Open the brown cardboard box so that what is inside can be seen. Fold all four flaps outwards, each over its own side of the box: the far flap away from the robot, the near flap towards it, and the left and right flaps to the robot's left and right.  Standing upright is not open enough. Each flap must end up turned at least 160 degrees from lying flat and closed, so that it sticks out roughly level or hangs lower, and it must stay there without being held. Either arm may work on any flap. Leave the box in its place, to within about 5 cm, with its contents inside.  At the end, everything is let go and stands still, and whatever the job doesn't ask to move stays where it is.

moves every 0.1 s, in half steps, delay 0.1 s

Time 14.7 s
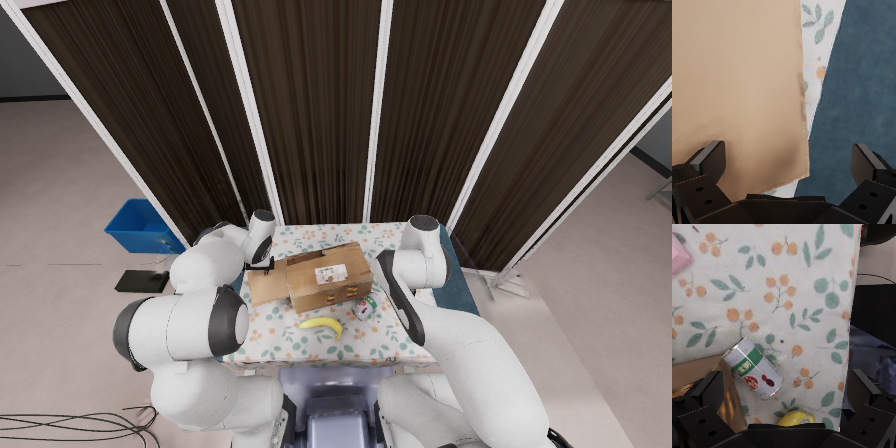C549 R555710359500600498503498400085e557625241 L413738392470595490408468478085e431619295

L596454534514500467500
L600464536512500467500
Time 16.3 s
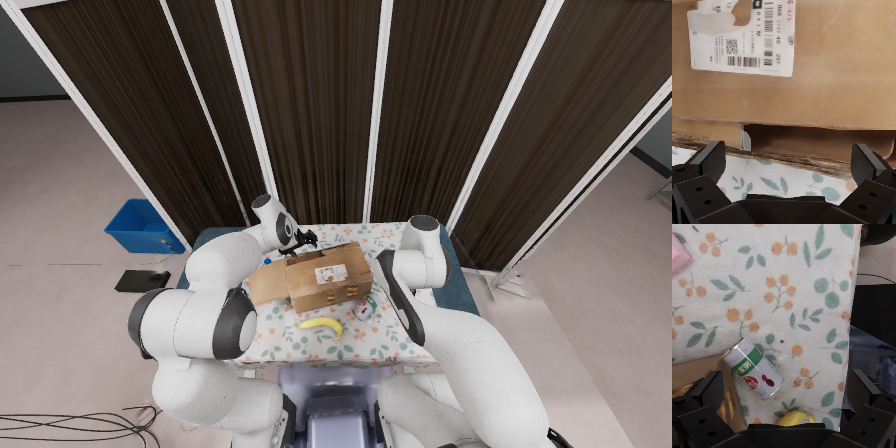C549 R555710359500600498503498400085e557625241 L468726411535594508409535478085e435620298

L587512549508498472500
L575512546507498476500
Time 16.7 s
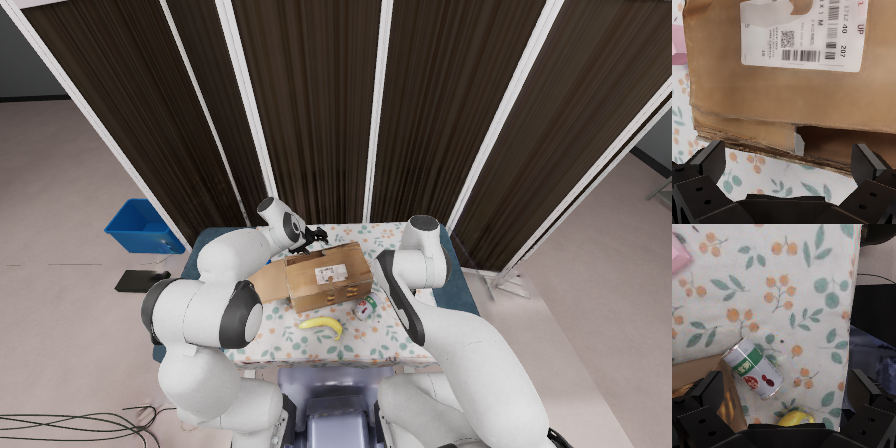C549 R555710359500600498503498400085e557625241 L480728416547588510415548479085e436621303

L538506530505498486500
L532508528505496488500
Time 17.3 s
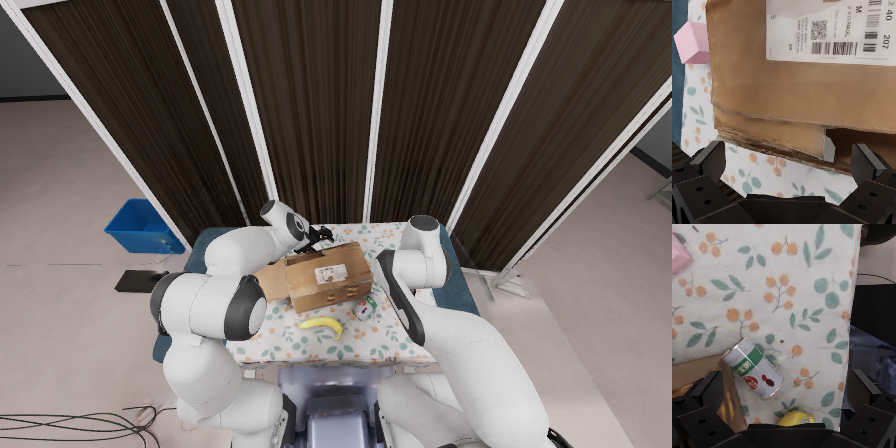C549 R555710359500600498503498400085e557625241 L486729418553584512419555480085e437623307

L527514524505498490500
L521512521504498492500
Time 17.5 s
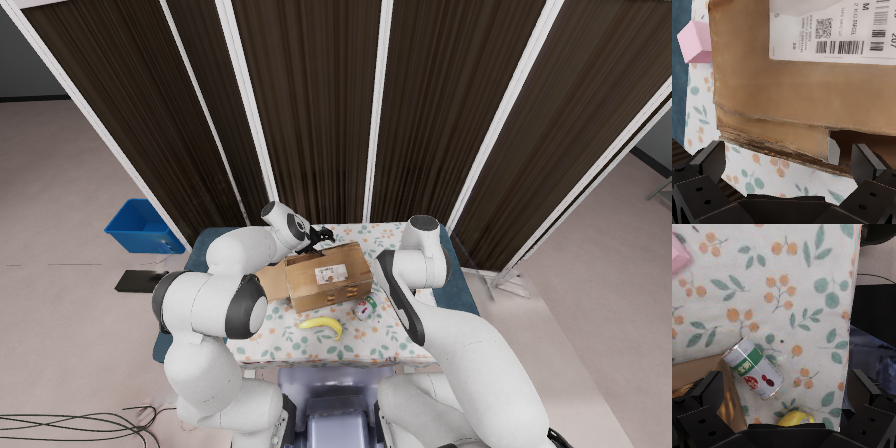C549 R555710359500600498503498400085e557625241 L487730419555583512420556481085e437623308

L517508521504496494500
L513504519502496494500
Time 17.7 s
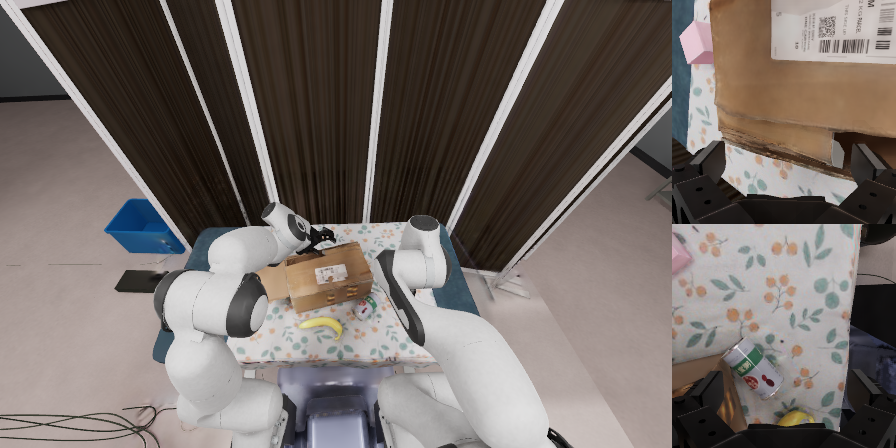C549 R555710359500600498503498400085e557625241 L488731419556582512420557481085e437623309

L511502517502496496500
L511500517502496496500
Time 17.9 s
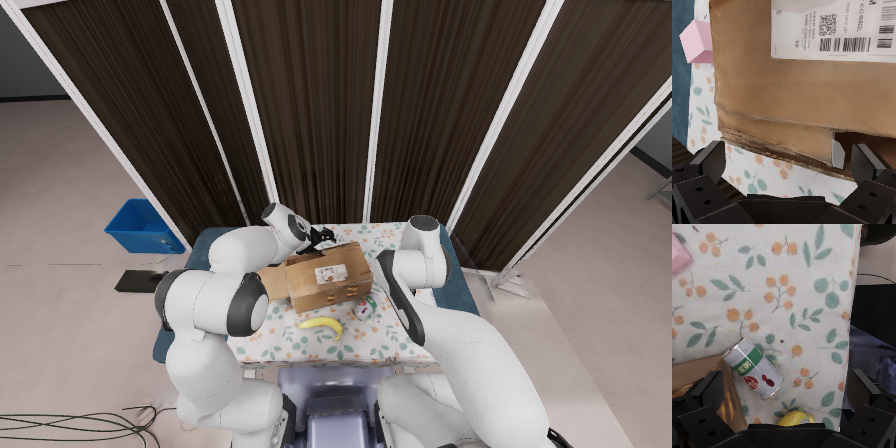C549 R555710359500600498503498400085e557625241 L488731419556582512420557481085e437624309

L511500517502496496500
L509502515
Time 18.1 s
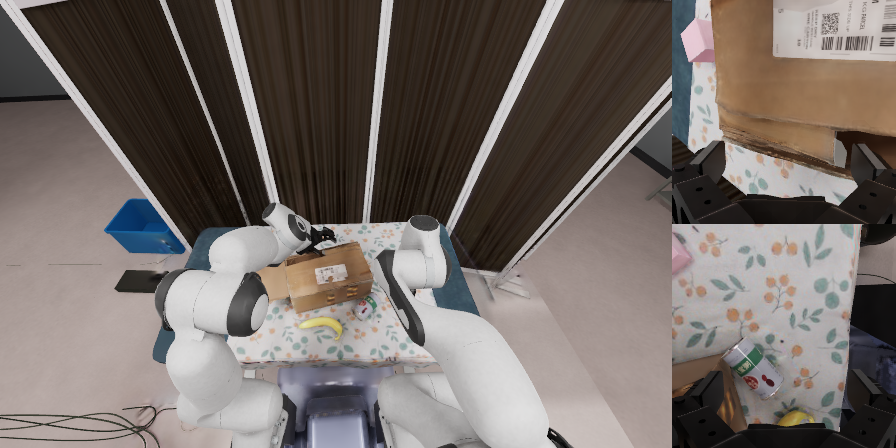C549 R555710359500600498503498400085e557625241 L489731420556582513421558481085e437624310

L505504510
L500502506
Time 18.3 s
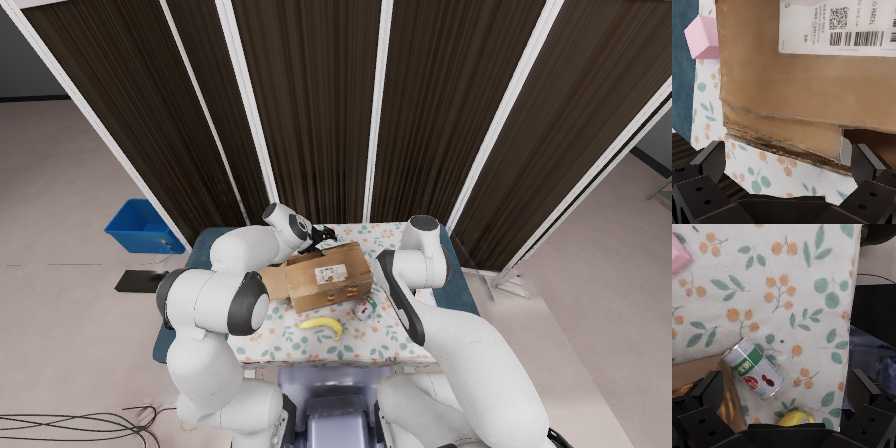C549 R555710359500600498503498400085e557625241 L490731421557581514421558480085e438624310

L496500502
L496498500
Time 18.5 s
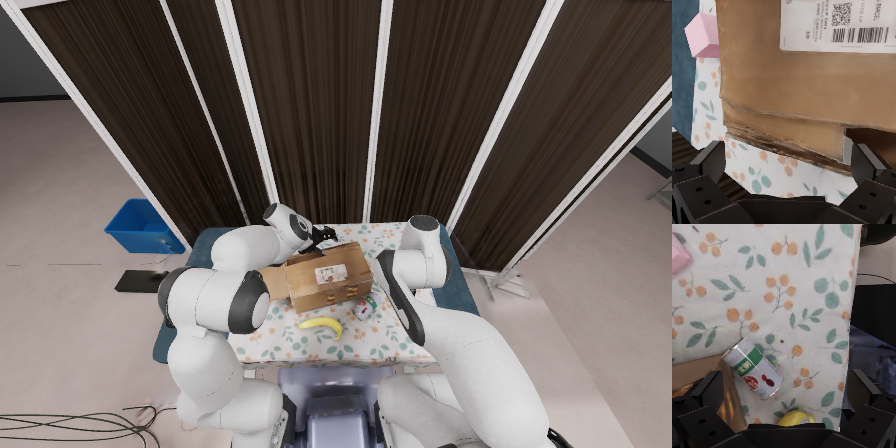C549 R555710359500600498503498400085e557625241 L490732421557581514422559480085e438624311

L498496498
L500498498
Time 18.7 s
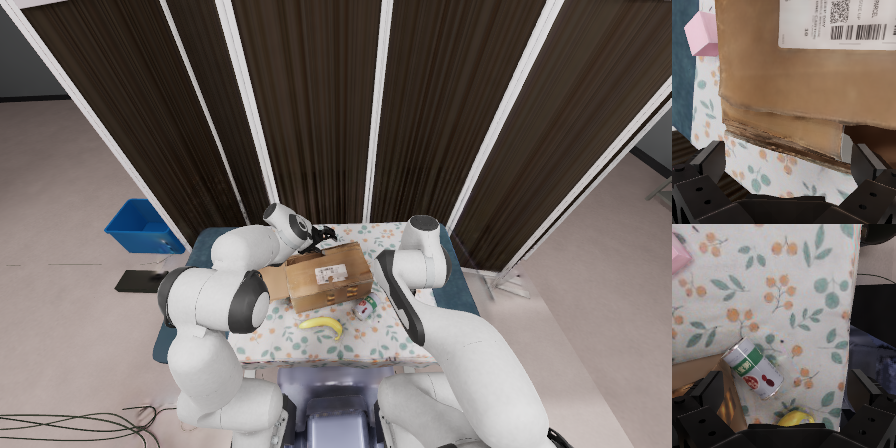C549 R555710359500600498503498400085e557625241 L490732422557581514422559480085e438624311

L500498496
L500498496
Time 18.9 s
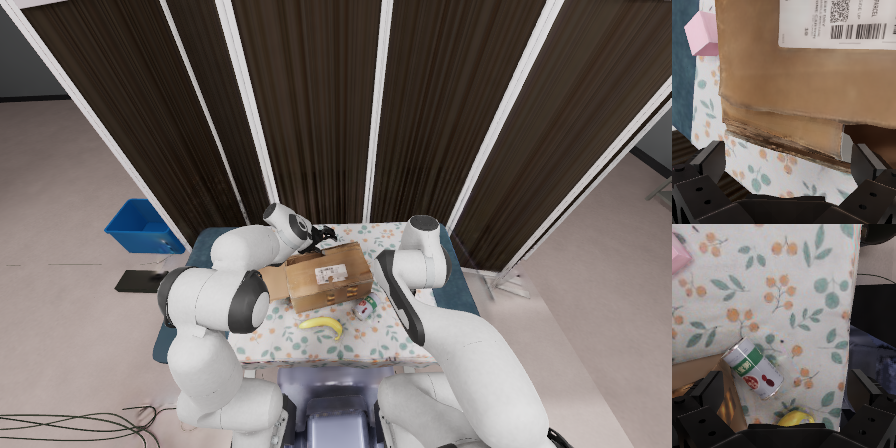C549 R555710359500600498503498400085e557625241 L490732422557581514422559480085e438624311

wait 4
L498518498
L498538500
L502552500
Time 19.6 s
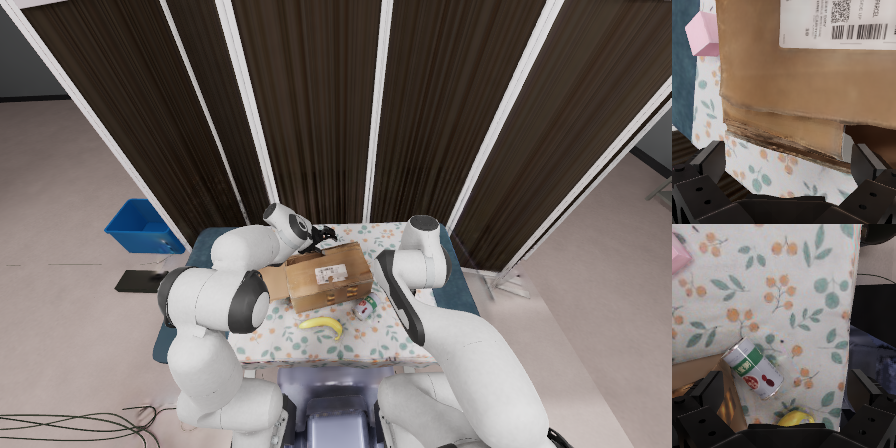C549 R555710359500600498503498400085e557625241 L490732422557581514422559480085e438625311

L506562502
L512560503
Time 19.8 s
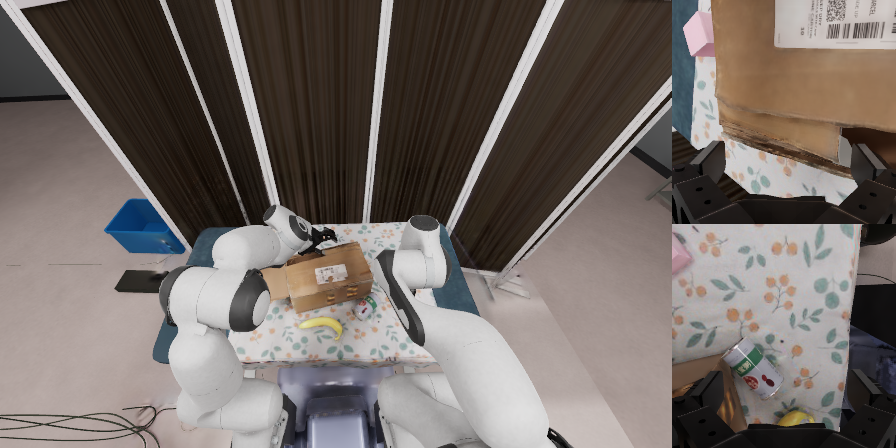C549 R555710359500600498503498400085e557625241 L490735422558580514422559480085e438625313

L516554505
L522542507
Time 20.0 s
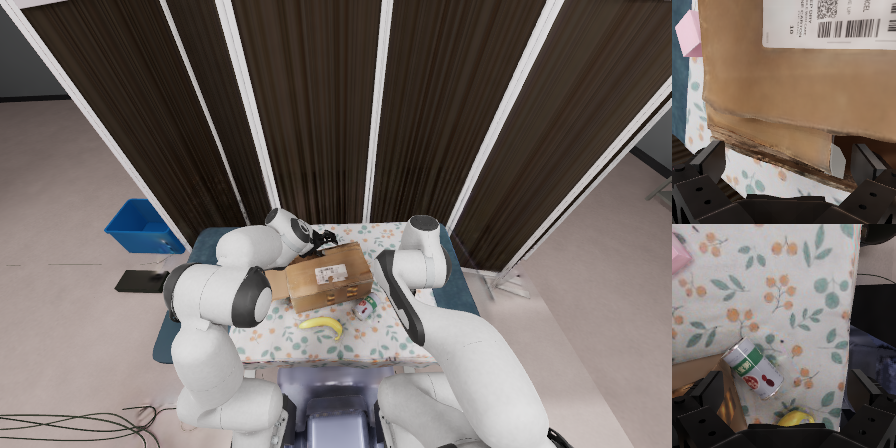C549 R555710359500600498503498400085e557625241 L491739421558581514422559480085e438626315

L526532509
L531524510
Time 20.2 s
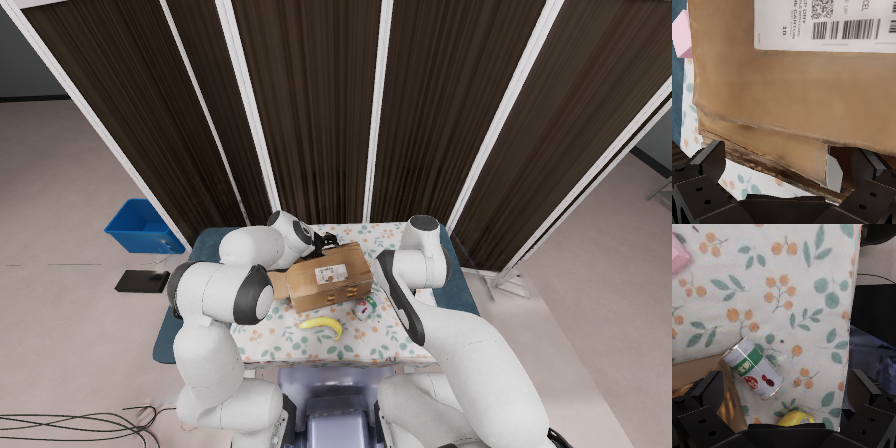C549 R555710359500600498503498400085e557625241 L492742421557581514422559480085e438627317

L536520508
L537514510
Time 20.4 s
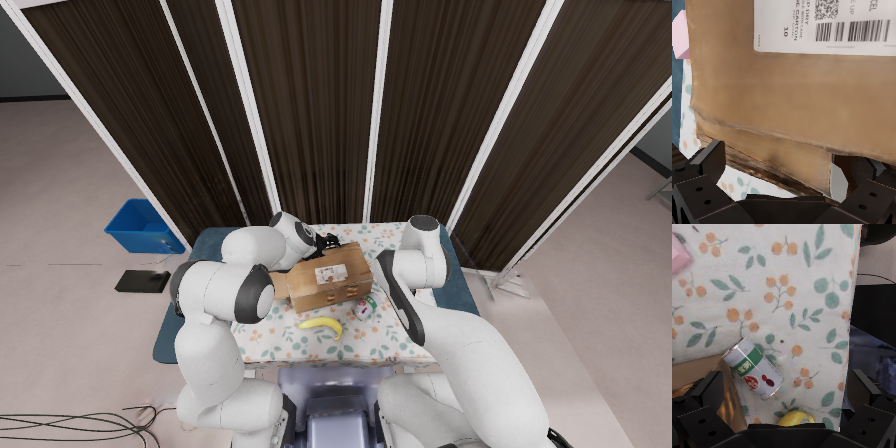C549 R555710359500600498503498400085e557625241 L494743421557581514422559480085e439628318

L535510512
L529502514
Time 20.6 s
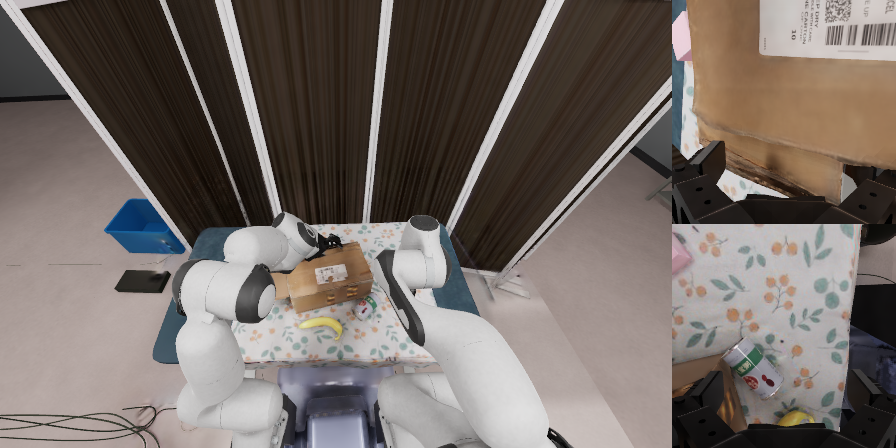C549 R555710359500600498503498400085e557625241 L496744421558581514422559481085e439628318

L523494515
L517482515
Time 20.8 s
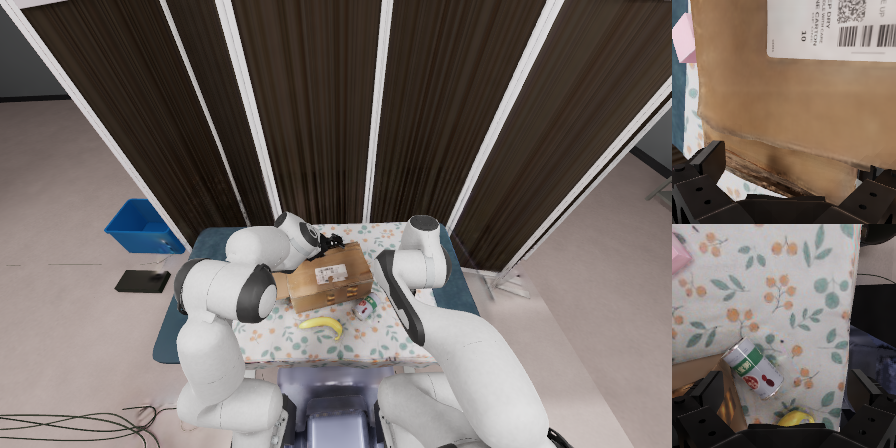C549 R555710359500600498503498400085e557625241 L498743421558580514422559482085e440628318

L513472513500494502500
L514456509498494502500
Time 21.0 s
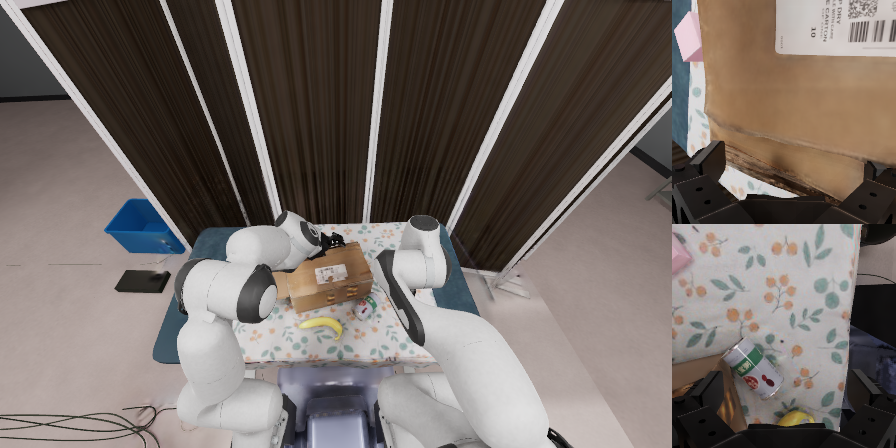C549 R555710359500600498503498400085e557625241 L498742422558580514422560482085e440628318

L518440505
L526420503
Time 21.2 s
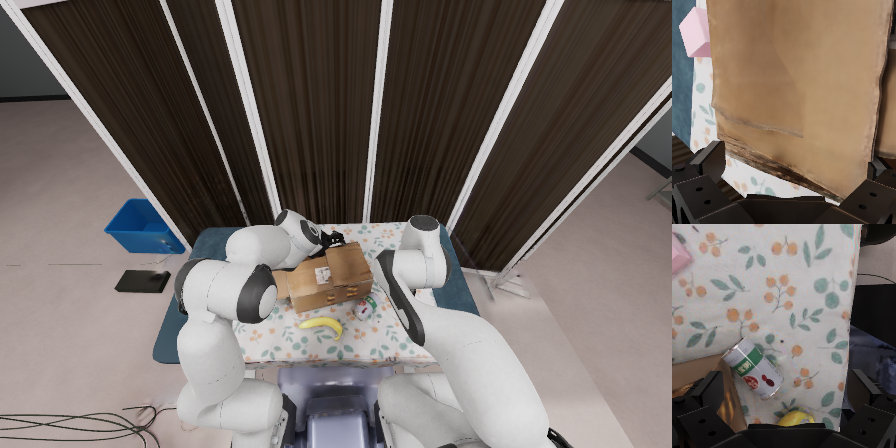C549 R555710359500600498503498400085e557625241 L499740424558580515423560481085e440628318

L534408500
L546402499496500506500
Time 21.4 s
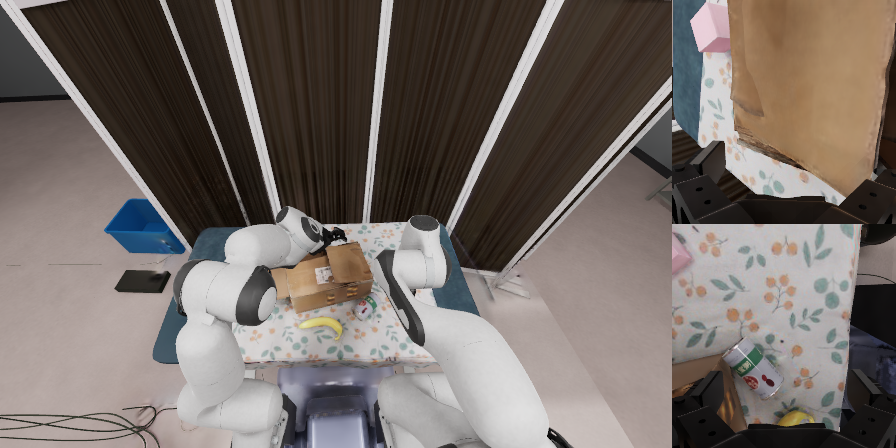C549 R555710359500600498503498400085e557625241 L501735425559579517423561481085e440627317

L556402499496500506500
L576404504496500506500
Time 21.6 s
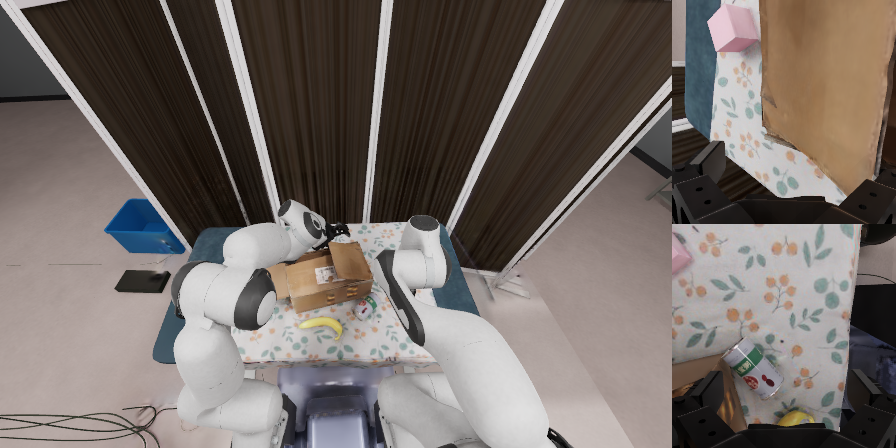C549 R555710359500600498503498400085e557625241 L505728426559579517423561481085e441626314

L592408509494500506500
L598430508494500506500
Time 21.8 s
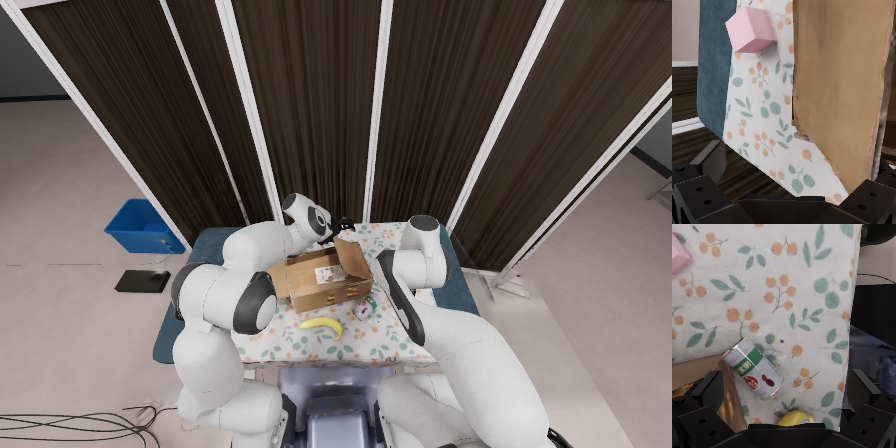C549 R555710359500600498503498400085e557625241 L511720427559579517423561481085e442626313

L596450507494500506500
L586474509494500506500
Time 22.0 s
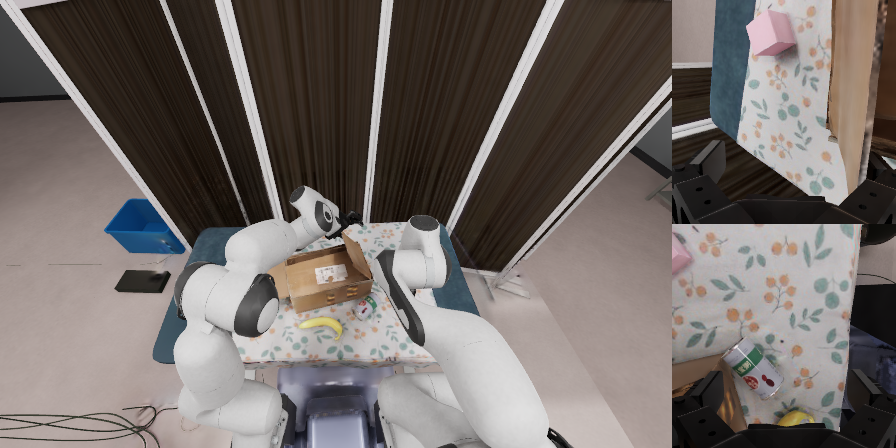C549 R555710359500600498503498400085e557625241 L518713427559579517423561481085e443626312

L585498515494488508500
L587512521493476510500
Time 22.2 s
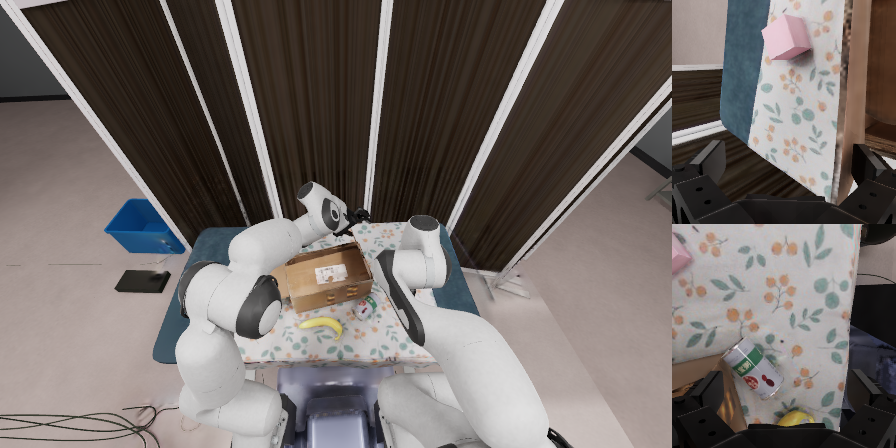C549 R555710359500600498503498400085e557625241 L525710427559579517424562481085e445626313

L585518525495470510500
L589530523495466514500
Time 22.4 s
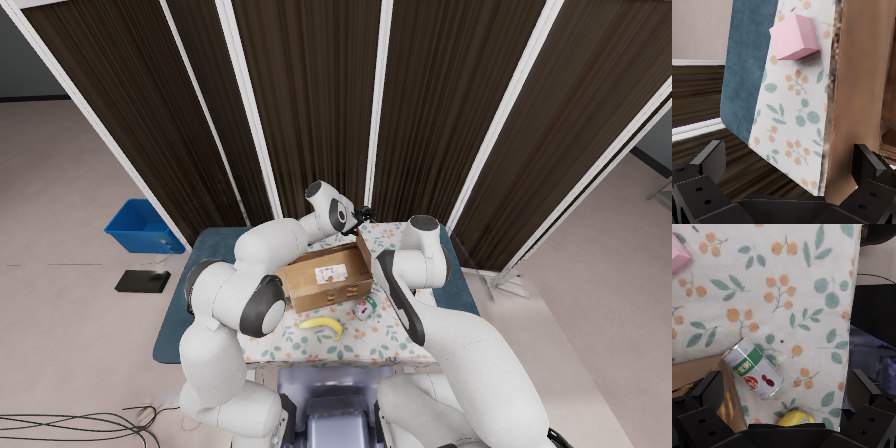C549 R555710359500600498503498400085e557625241 L531710428557580518424560476085e447627314

L587540525493464520500
L575540526493466520500
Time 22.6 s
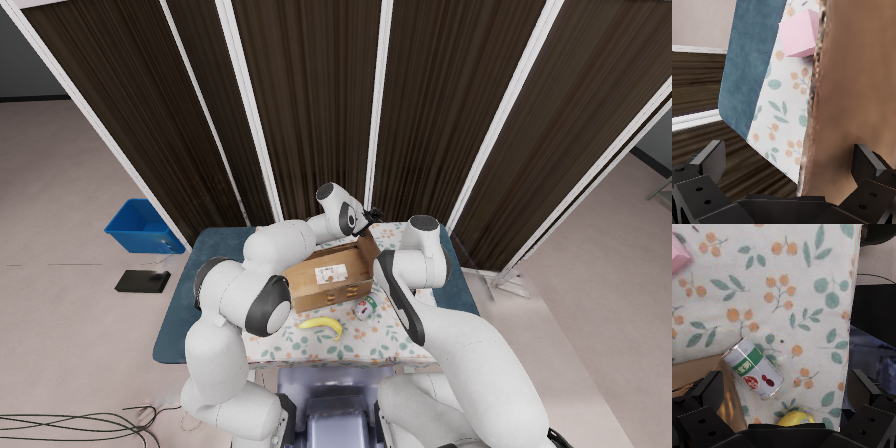C549 R555710359500600498503498400085e557625241 L538712428554582521425558469085e450629316

L570550530491464524500
L568560532488464529500
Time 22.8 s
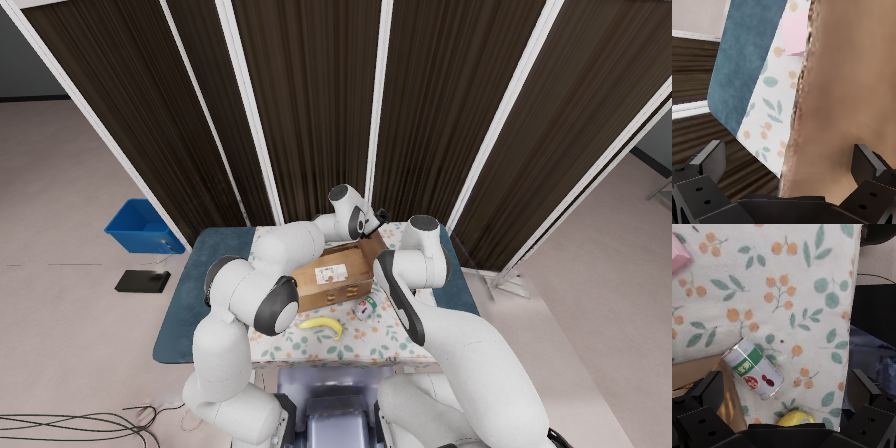C549 R555710359500600498503498400085e557625241 L543714428548584523425553461085e454631318

L548552531491470526500
L542554530486470527500
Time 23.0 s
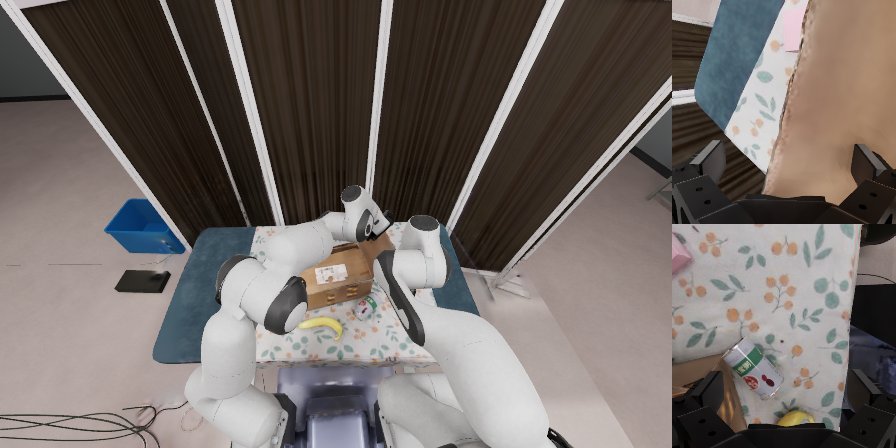C549 R555710359500600498503498400085e557625241 L548718429542588524426548453085e459634320

L532556530482466531500
L499538522476460531500
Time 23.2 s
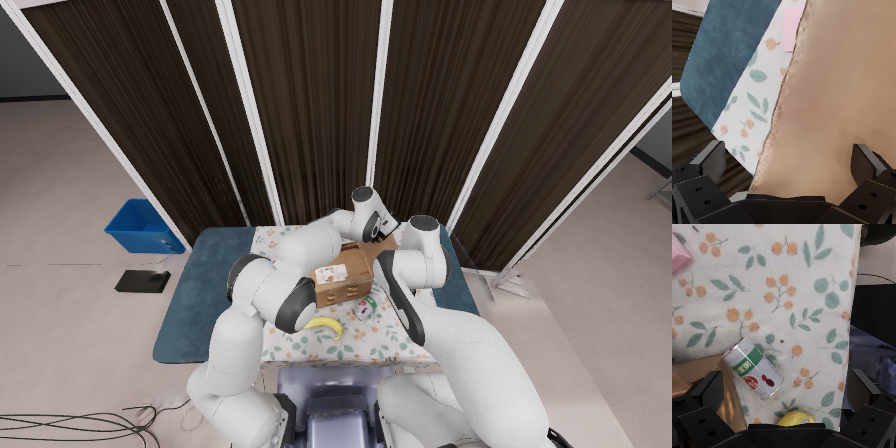C549 R555710359500600498503498400085e557625241 L552722429536591522427542446085e463638322

L473516516474458527500
L440502507477460523500
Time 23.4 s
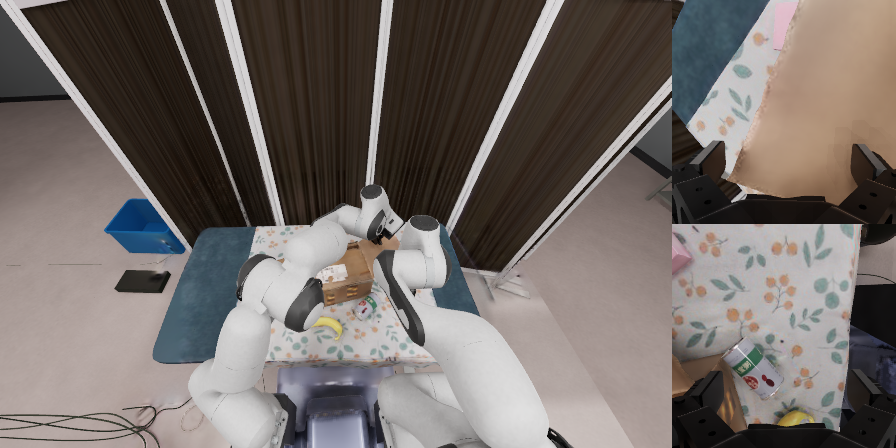C549 R555710359500600498503498400085e557625241 L553726429529594517430533437085e466641324

L414494497479462521500
L406494491481466519500
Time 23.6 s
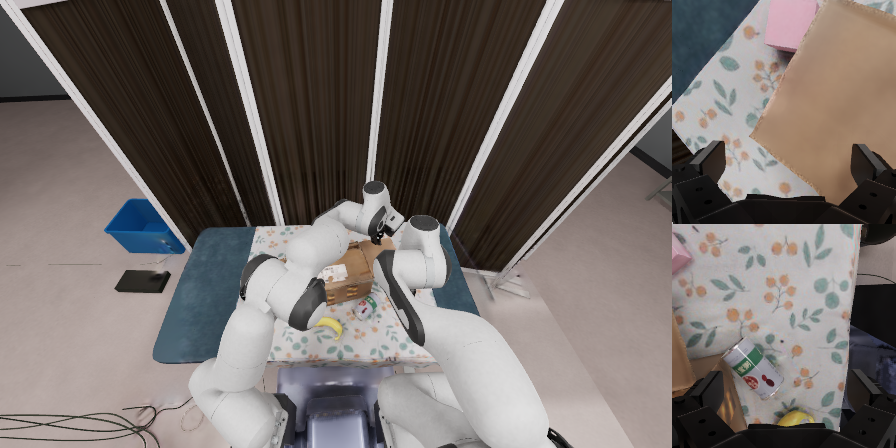C549 R555710359500600498503498400085e557625241 L549726429525596513435526429085e467642325

L399494480481468517500
L394490470479468517500
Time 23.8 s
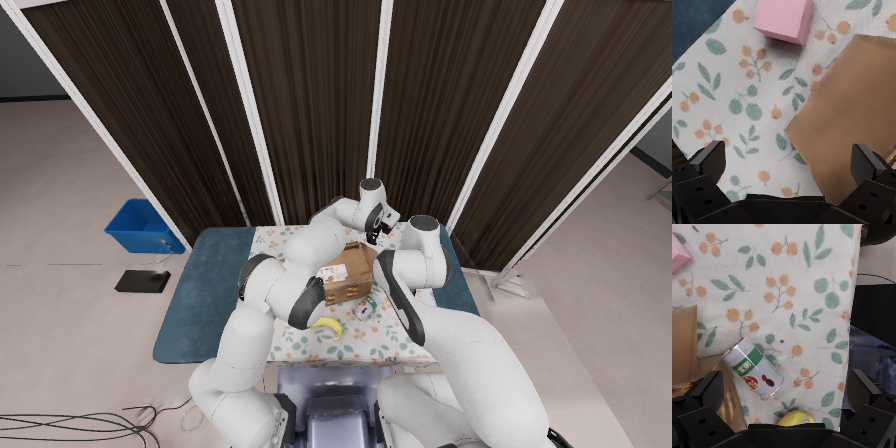C549 R555710359500600498503498400085e557625241 L544727429521597509439520423085e466642325

L396490464479468515500
L392490456477468515500
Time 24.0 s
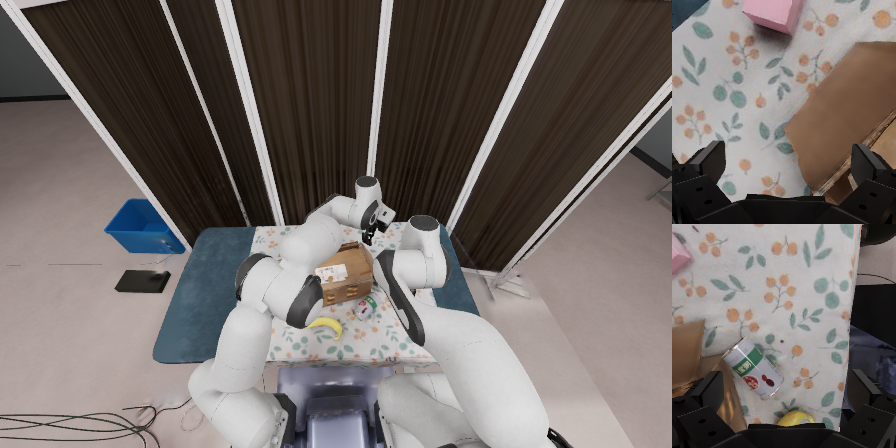C549 R555710359500600498503498400085e557625241 L538727428518598506444515419085e465641325

L391492452477466513500
L397492452477468513500
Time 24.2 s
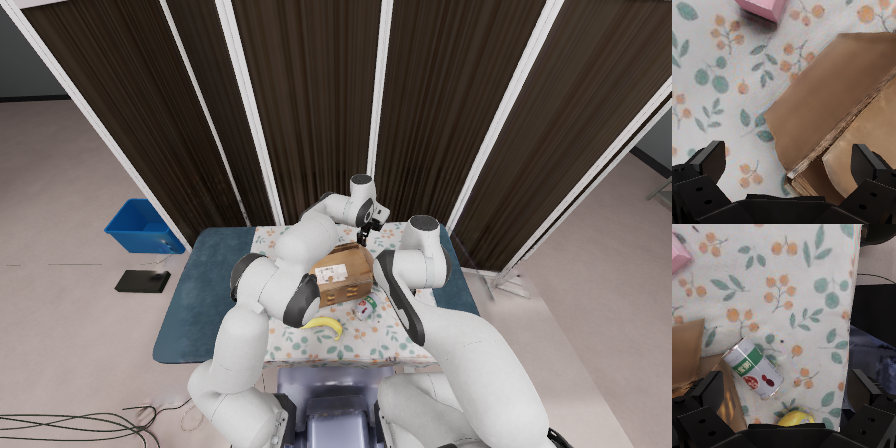C549 R555710359500600498503498400085e557625241 L531727427515599501449509414085e462639324

L397494452477466511500
L395494450475466511500
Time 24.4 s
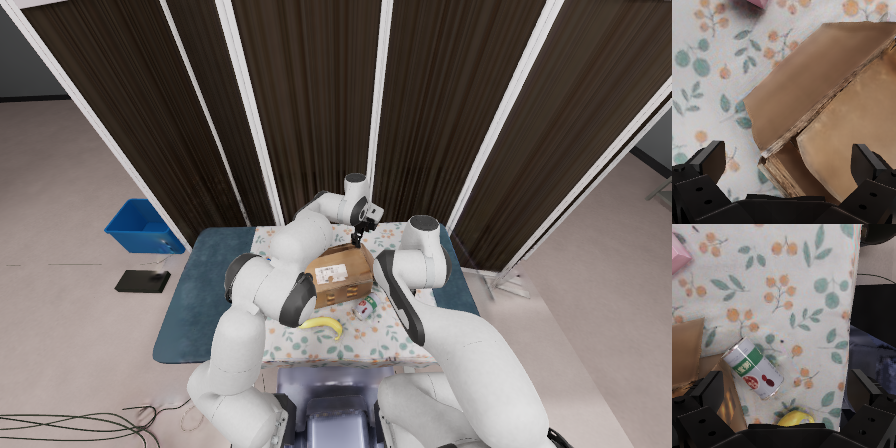C549 R555710359500600498503498400085e557625241 L524727425513599497455503411085e460638323

L401494452477466511500
L399494450475466511500
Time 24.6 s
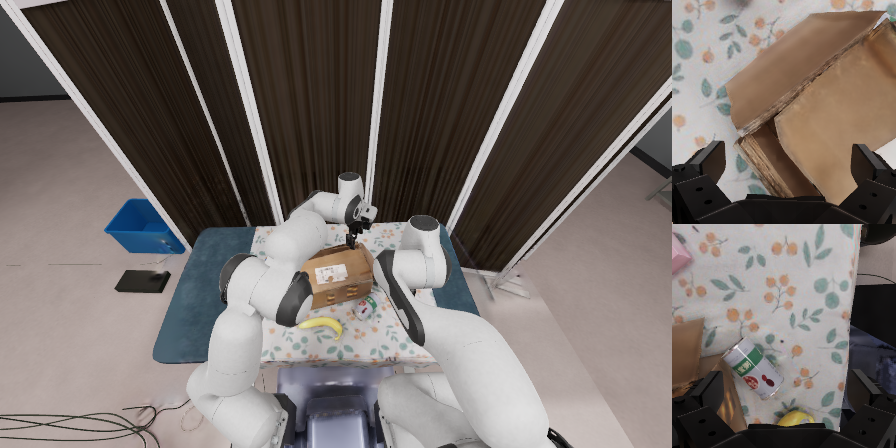C549 R555710359500600498503498400085e557625241 L517727423511599492461497408085e458636323

L399496450475464511500
L405496450475466511500
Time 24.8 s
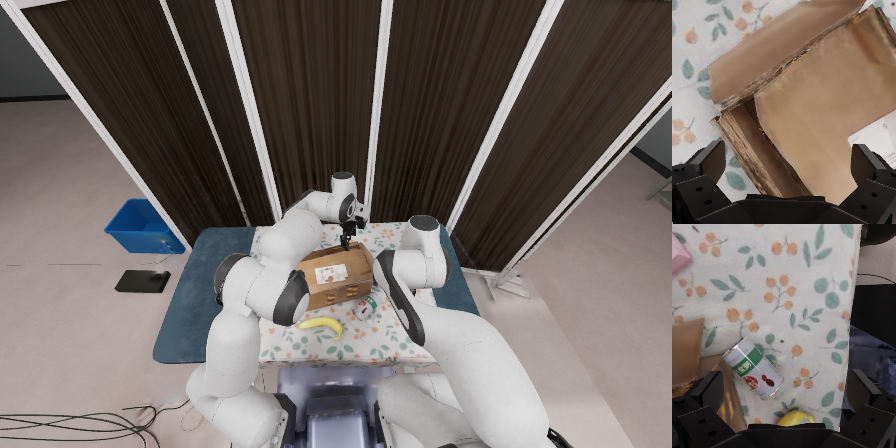C549 R555710359500600498503498400085e557625241 L511727420510599487467491406085e456635322

L403496452475466511500
L401496450475466513500
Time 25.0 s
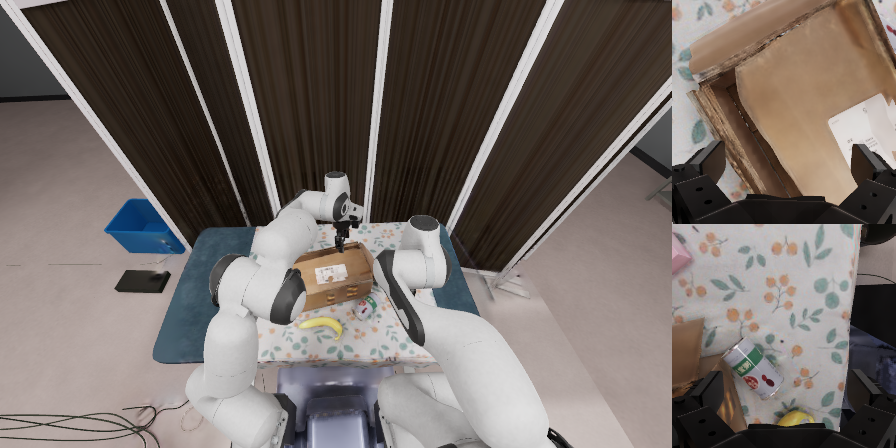C549 R555710359500600498503498400085e557625241 L504728418509598482474485405085e455634322

L405496452477466511500
L403498452477466511500
